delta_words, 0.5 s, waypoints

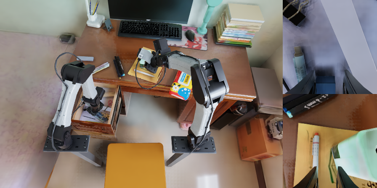R 34 726 612, -50 74 45, 36 -30 88, 24. L -305 1062 474, -20 97 15, 61 0 79, 33. Camera 824, 1 87 50, 100 -1 0

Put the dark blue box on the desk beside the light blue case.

R down 2 tipnear 1 open 1 L right 9 down 1 near 14 tipnear 1 open 1
